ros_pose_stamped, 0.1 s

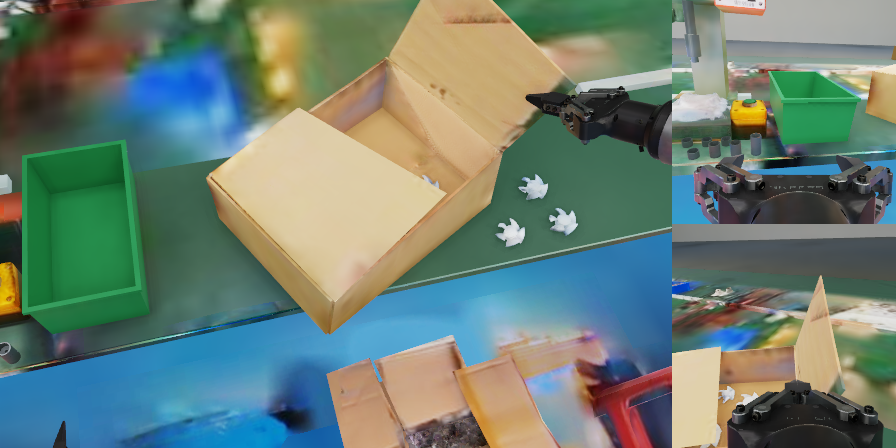R 638 -512 248, 78 43 -45, 45 -89 -7, 0. L 411 203 74, 94 -16 -31, -16 -99 3, 103. Camera 157 -76 850, 49 -18 -85, -25 -97 6
right_pose: {position: {x: 0.6384, y: -0.5123, z: 0.2479}, orientation: {x: -0.834, y: -0.178, z: -0.501, w: 0.149}}
right_gripper: {position: 0.0000}
left_pose: {position: {x: 0.4114, y: 0.2029, z: 0.0742}, orientation: {x: 0.807, y: -0.057, z: 0.584, w: 0.060}}
left_gripper: {position: 0.1032}

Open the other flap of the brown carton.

right_pose: {position: {x: 0.6227, y: -0.4686, z: 0.2308}, orientation: {x: -0.855, y: -0.185, z: -0.424, w: 0.235}}
right_gripper: {position: 0.0380}
